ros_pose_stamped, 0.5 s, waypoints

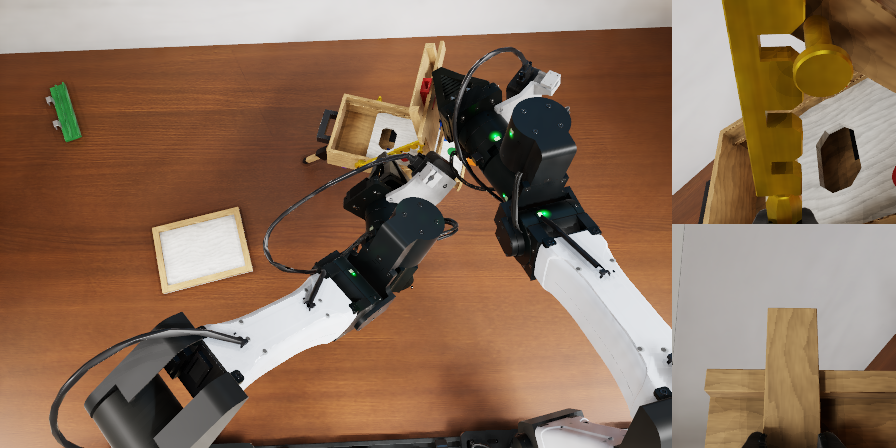R 453 -124 297, 91 37 -18, -7 -29 -95, 17. L 390 -54 202, 96 -7 -27, -22 -76 -62, 8. Camera 27 32 896, 37 -2 -93, -5 -100 0
right_pose: {position: {x: 0.4535, y: -0.1244, z: 0.2970}, orientation: {x: -0.684, y: 0.346, z: -0.421, w: 0.485}}
right_gripper: {position: 0.0175}
left_pose: {position: {x: 0.3896, y: -0.0544, z: 0.2022}, orientation: {x: -0.739, y: 0.296, z: -0.576, w: 0.185}}
left_gripper: {position: 0.0081}

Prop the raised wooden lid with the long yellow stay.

right_pose: {position: {x: 0.4536, y: -0.1245, z: 0.2970}, orientation: {x: -0.684, y: 0.347, z: -0.421, w: 0.485}}
right_gripper: {position: 0.0000}
left_pose: {position: {x: 0.3896, y: -0.0589, z: 0.1984}, orientation: {x: -0.722, y: 0.322, z: -0.571, w: 0.222}}
left_gripper: {position: 0.0000}
